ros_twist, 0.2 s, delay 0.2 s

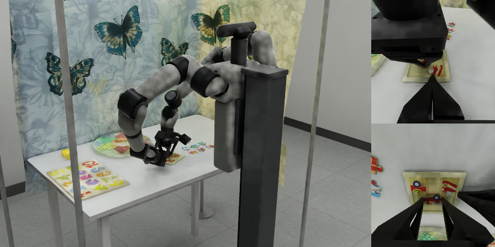R 321 78 16, 1 -1 -100, -36 93 -1, 40. L 281 126 16, 31 -79 -53, -94 -35 -3, 0. Camera -1113 1165 818, 72 -60 -34, -64 -77 0

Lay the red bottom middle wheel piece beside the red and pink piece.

right_twist: {linear: {x: 0.003, y: -0.003, z: 0.001}, angular: {x: -0.01, y: 0.00, z: -0.02}}
right_gripper: {position: 0.040}
left_twist: {linear: {x: 0.000, y: 0.000, z: 0.000}, angular: {x: 0.00, y: 0.00, z: -0.03}}
left_gripper: {position: 0.000}
